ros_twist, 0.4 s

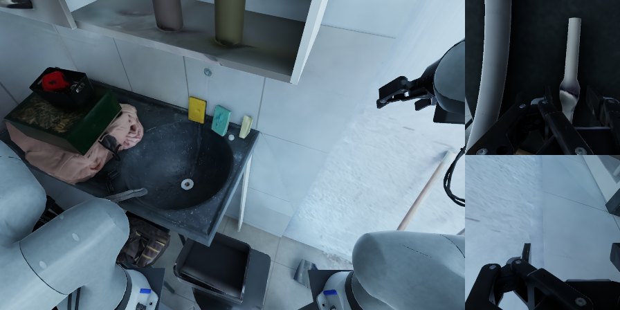R 345 -364 541, 47 2 -88, 2 100 3, 88. L 94 1010 22, -13 8 -99, 56 83 0, 43. Camera -93 30 888, 63 -2 -78, 0 -100 2

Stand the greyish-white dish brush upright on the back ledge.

right_twist: {linear: {x: 0.000, y: 0.000, z: 0.000}, angular: {x: 0.00, y: 0.00, z: 0.00}}
right_gripper: {position: 0.088}
left_twist: {linear: {x: 0.001, y: 0.001, z: 0.001}, angular: {x: 0.00, y: 0.00, z: 0.00}}
left_gripper: {position: 0.002}
